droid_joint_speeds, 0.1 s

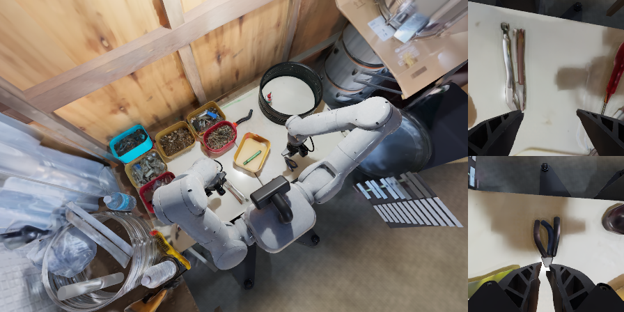R joints -106 41 73 -136 -28 -40 29, 187 -309 111, -20 -2 -98, -4 100 -1, 11. L joints 119 84 -108 -131 -26 -21 -22, 235 121 134, -13 -2 -99, -18 98 0, 56. Camera 27 151 1258, 26 -16 -95, -53 -85 0

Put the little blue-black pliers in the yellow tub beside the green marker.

[-0.36, -0.16, 0.03, -0.07, -0.17, 0.37, 0.21, 0.34, 0.00, 0.00, 0.00, 0.00, 0.00, 0.00, 0.00, 0.29]
